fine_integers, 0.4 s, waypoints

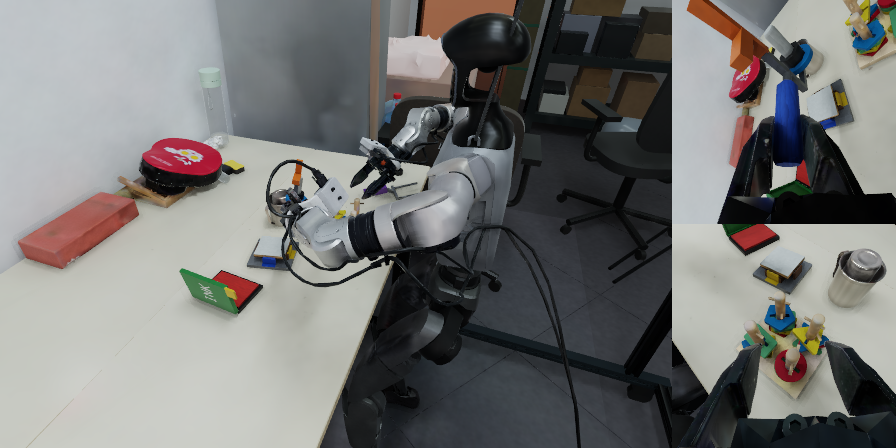R 235 -54 117, 54 57 -62, 73 -68 0, 53. L 295 194 193, 59 -71 -38, -59 -6 -81, 20. Camera -16 792 627, 28 -77 -57, -94 -35 0
23510,-5397,11740,-23386,-10139,-11416,5339,29517,19374,19298,-14360,20801,-16921,1997

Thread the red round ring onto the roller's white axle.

23539,-5339,10075,-23357,-10155,-11409,5412,29522,19377,19306,-14376,20780,-16914,768
